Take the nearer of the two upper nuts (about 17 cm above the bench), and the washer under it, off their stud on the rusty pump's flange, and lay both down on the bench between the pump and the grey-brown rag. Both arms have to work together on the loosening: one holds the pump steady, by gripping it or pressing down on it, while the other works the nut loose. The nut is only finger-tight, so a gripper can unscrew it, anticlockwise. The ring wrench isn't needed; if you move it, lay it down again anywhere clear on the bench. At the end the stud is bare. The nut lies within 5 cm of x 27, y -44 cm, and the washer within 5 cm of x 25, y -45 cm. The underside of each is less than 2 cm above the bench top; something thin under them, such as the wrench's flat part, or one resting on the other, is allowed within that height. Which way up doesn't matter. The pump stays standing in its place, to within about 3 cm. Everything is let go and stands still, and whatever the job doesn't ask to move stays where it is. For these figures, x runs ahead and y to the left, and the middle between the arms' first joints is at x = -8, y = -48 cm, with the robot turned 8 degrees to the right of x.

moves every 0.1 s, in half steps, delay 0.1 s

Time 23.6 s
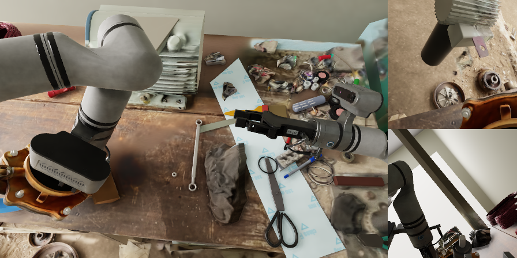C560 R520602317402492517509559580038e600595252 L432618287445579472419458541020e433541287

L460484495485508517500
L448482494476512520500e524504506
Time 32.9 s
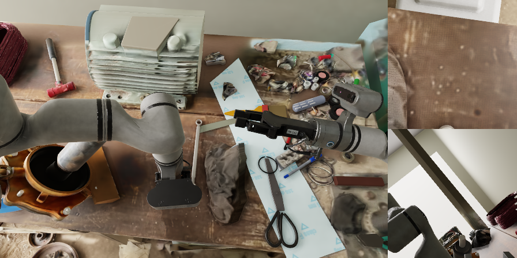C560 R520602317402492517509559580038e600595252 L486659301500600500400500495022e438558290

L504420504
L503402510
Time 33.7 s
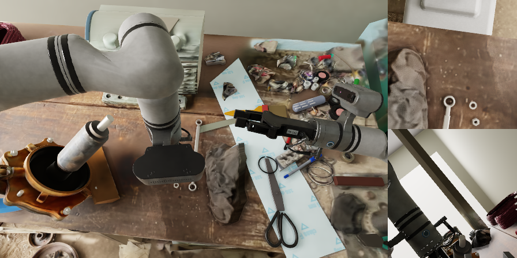C560 R520602317402492517509559580038e600595252 L486631304500600500400500495022e437544288

hold
hold
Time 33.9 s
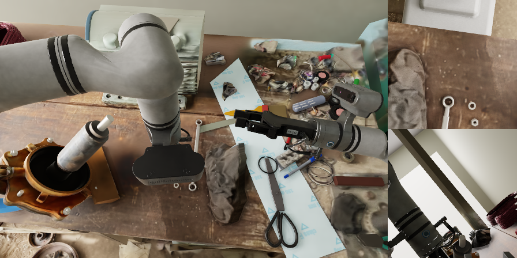C560 R520602317402492517509559580038e600595252 L486631304500600500400500495022e437544288

hold
hold
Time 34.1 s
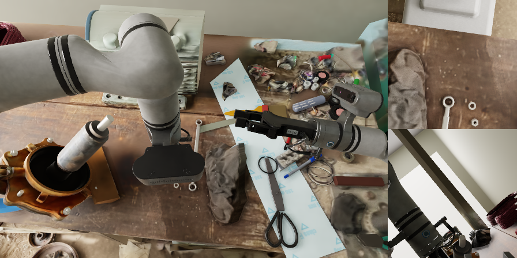C560 R520602317402492517509559580038e600595252 L486631304500600500400500495022e437544288

hold
hold
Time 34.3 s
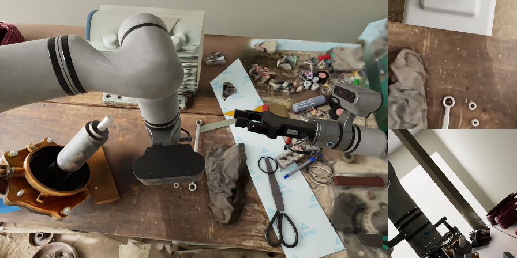C560 R520602317402492517509559580038e600595252 L486631304500600500400500495022e437544288

hold
hold
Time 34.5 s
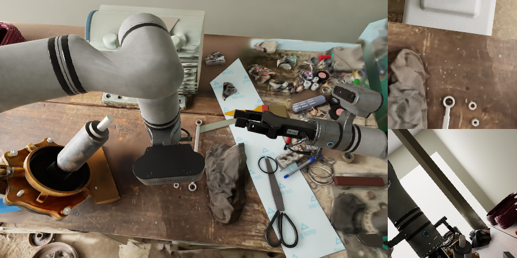C560 R520602317402492517509559580038e600595252 L486631304500600500400500495022e437544288

hold
hold
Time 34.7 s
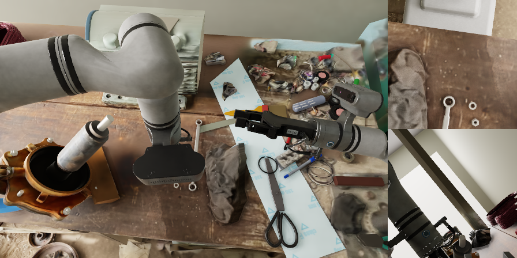C560 R520602317402492517509559580038e600595252 L486631304500600500400500495022e437544288

hold
hold
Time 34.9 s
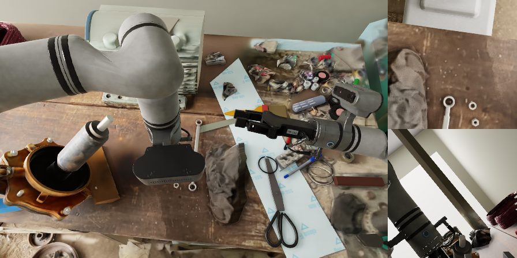C560 R520602317402492517509559580038e600595252 L486631304500600500400500495022e437544288

done
